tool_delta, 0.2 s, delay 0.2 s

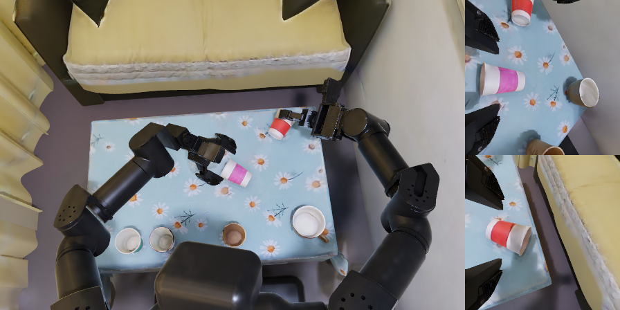R 185 1196 549, -35 84 42, 89 44 -12, 82. L -21 1192 381, 60 79 -13, -42 18 -89, 82. Camera 1298, -1 94 33, 100 1 0

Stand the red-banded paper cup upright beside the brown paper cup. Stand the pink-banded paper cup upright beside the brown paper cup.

R510500502493503513500 L494501507496497503500
